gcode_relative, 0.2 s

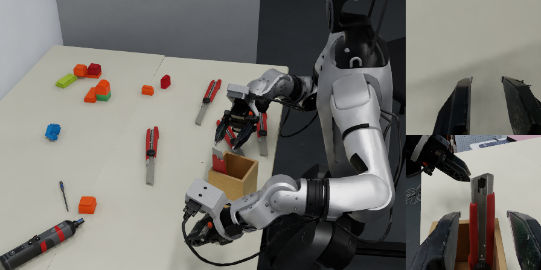R 234 118 146, 25 95 -18, 96 -26 -7, 36. L 259 321 75, 71 -18 -68, -24 -97 1, 23. Camera 87 1010 819, 17 -79 -59, -98 -21 0

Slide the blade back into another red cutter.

T1 G91 G1 X-2.6 Y-17.7 Z4.1 A-2.8 B-0.6 C2.3 S36.6
T2 G91 G1 X0.0 Y0.0 Z0.0 A0.0 B0.0 C0.0 S24.1
